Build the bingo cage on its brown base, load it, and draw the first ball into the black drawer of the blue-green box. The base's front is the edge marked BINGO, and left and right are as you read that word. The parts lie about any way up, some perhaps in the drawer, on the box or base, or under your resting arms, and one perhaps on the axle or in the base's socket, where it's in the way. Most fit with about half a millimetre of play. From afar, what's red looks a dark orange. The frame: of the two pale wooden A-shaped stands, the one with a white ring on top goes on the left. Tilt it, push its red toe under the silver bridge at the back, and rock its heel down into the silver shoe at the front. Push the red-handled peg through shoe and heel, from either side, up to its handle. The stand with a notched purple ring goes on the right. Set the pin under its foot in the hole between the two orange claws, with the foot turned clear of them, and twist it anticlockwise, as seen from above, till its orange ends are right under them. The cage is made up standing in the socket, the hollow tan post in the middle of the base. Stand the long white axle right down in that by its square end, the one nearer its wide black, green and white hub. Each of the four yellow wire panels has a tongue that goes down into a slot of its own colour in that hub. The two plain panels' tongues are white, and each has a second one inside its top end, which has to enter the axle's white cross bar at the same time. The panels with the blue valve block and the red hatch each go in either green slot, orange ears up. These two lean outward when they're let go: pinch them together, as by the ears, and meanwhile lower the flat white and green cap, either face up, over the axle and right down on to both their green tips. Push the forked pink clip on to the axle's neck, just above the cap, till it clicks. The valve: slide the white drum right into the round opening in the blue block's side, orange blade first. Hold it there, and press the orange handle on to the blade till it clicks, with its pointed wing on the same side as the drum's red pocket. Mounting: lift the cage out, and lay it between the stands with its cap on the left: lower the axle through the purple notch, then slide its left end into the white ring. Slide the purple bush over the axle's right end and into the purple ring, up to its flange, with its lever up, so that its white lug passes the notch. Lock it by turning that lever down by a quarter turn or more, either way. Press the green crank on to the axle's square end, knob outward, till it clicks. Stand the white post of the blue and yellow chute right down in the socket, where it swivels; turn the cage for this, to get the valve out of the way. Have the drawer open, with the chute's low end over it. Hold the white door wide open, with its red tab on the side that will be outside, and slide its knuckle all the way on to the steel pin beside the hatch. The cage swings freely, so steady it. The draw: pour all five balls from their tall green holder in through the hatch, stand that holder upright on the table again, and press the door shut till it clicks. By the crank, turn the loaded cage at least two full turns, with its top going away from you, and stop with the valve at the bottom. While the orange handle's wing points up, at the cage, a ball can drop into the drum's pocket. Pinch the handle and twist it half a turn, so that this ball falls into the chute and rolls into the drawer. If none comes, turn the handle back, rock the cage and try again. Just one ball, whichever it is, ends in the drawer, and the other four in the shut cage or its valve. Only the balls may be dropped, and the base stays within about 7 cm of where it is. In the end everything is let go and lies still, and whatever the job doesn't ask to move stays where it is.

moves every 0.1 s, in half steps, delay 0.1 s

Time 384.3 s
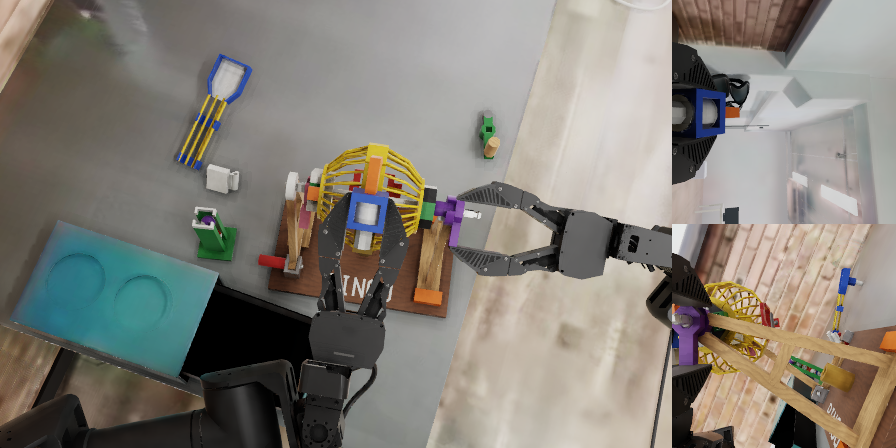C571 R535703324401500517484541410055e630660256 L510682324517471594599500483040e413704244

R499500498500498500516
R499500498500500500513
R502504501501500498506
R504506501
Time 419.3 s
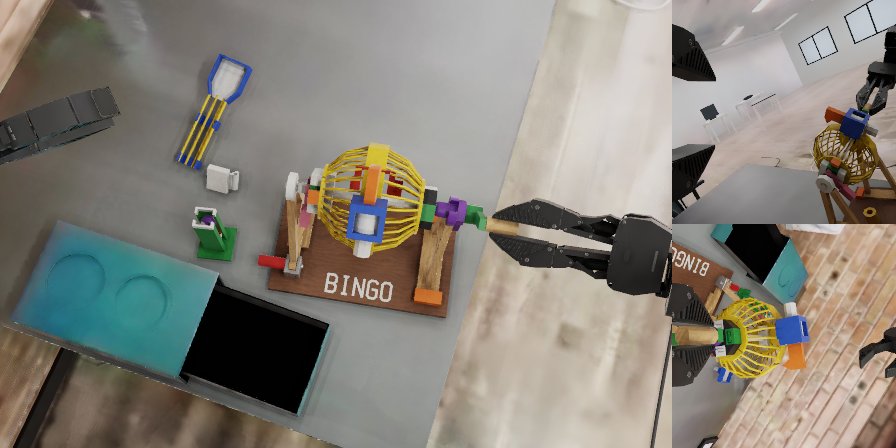C571 R546693320410530532514450586017e632688216 L448650335584522550460587528061e381645235

L482602580496482522500e510508530
L476624587496482528500e515512537
L473636592499482533500e517516542
L468642593503482536500e521522545
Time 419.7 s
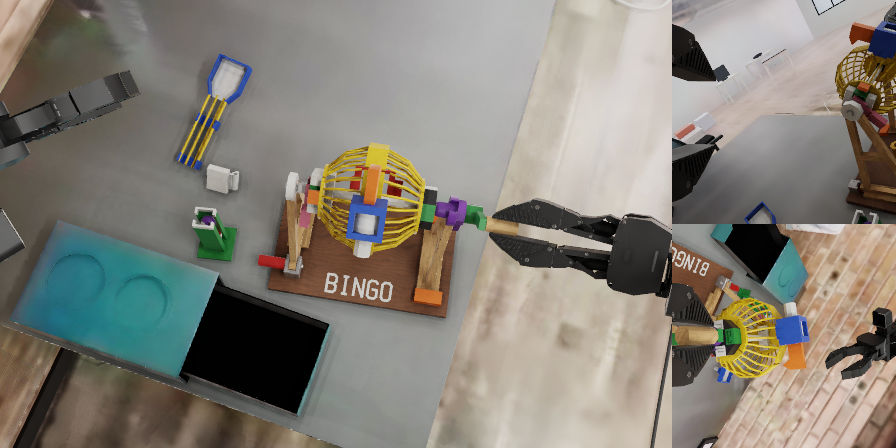C571 R546693320410530532514450586017e632688216 L444672353571537560441578520061e384647242

L469646589506484539500e523528546
L472642586510486540500e527532547
L478634579512492541500e529536545
L489628570514496539500e532540544
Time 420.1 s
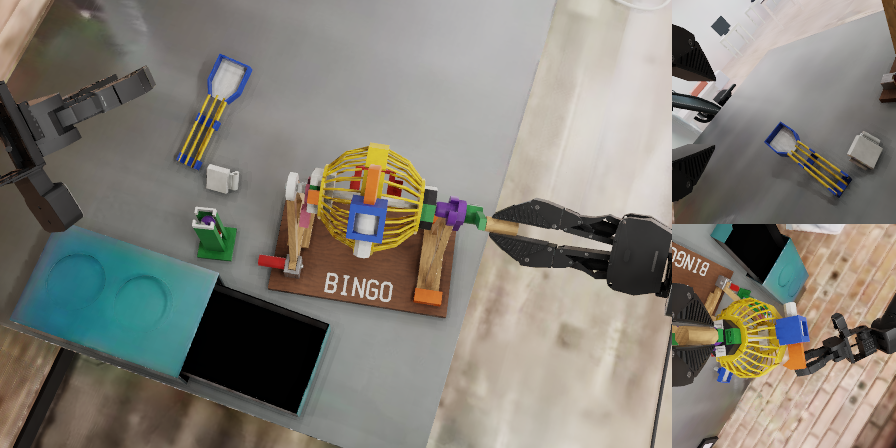C571 R546693320410530532514450586017e632688216 L437701372550551570419556517061e389652251

L502614561519500536500e533544538
L517604550520506534500e532546534
L532590542520510532500e535548530
L545576531521512529500e532546525
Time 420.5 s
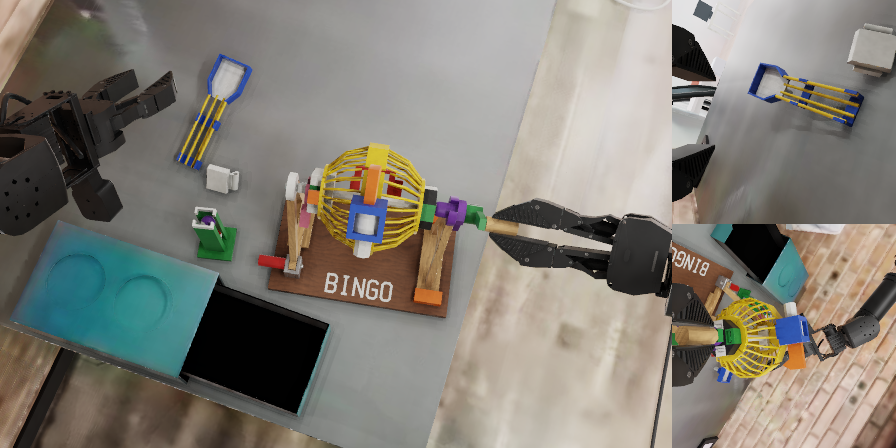C571 R546693320410530532514450586017e632688216 L437722385536551578407528525061e395661259

L554564521521514522500e530544519
L559554512520516518500e529542514
L559546504517516515500e526536511
L552536500513514512500e521530508
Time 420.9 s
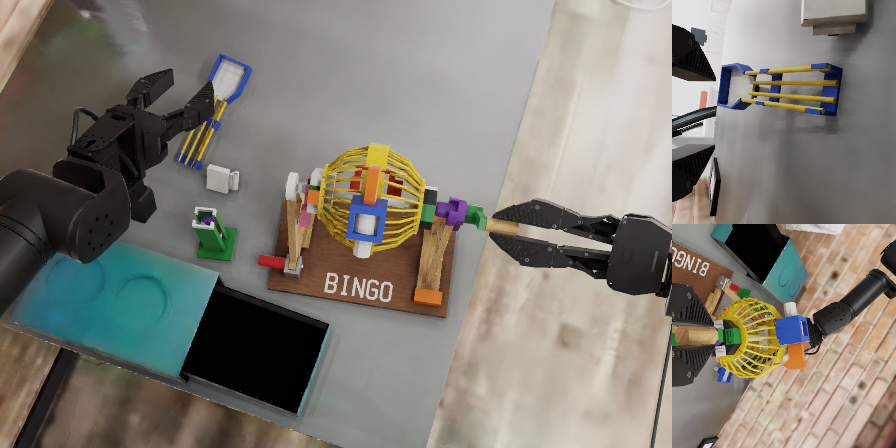C571 R546693320410530532514450586017e632688216 L448733390537544582408507538061e402669263

L542526499511510507500e517522505
L524516496505506504500e510514503
L509508498e504504501
hold
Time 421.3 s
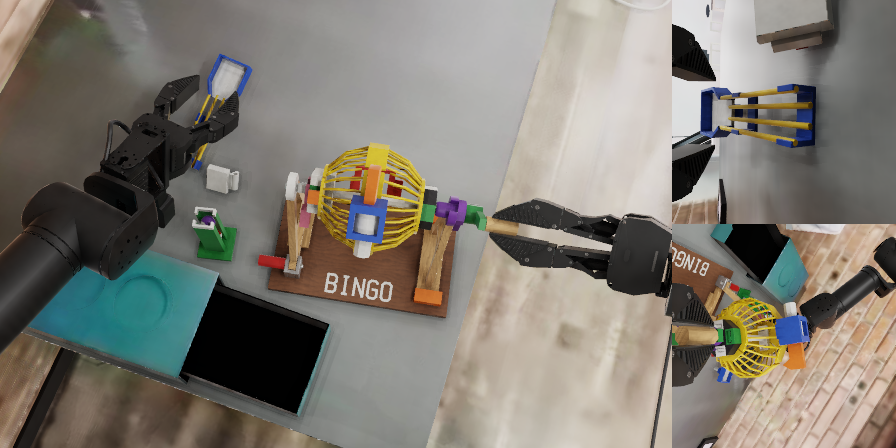C571 R546693320410530532514450586017e632688216 L456738390540541582410500544061e405673264

hold
hold
hold
L500498500500500500514
L500500500500500500514
